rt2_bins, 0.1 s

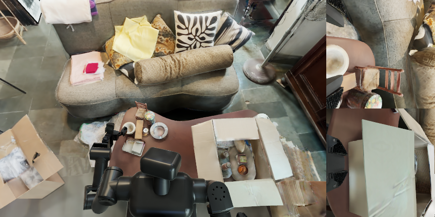R -115 -489 221, 87 6 -49, 6 -100 0, 0. L 461 349 215, 80 -11 -59, -16 -99 -3, 82. Camera -32 -10 1491, 45 2 -89, 3 -100 0

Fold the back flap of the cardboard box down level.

0 136 128 127 128 129 127 255 128 128 128 128 128 128 0
